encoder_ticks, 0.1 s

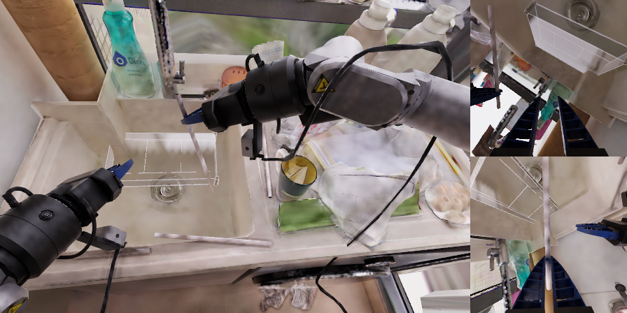R joints -64 -57 56 -105 93 -39 -85, 439 33 151, 25 72 -64, -81 52 27, 8. L joints 20 35 -12 -139 -163 -36 43, 372 169 81, 83 -34 -44, 4 83 -56, 31. Camera 115 7 507, 53 -15 -83, -10 -99 12
1323,1400,2683,849,3111,1609,1079,8,2273,2448,1916,462,191,1634,2539,31

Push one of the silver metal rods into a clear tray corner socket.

1364,1404,2669,847,3064,1657,860,0,2213,2462,1866,488,209,1661,2649,30
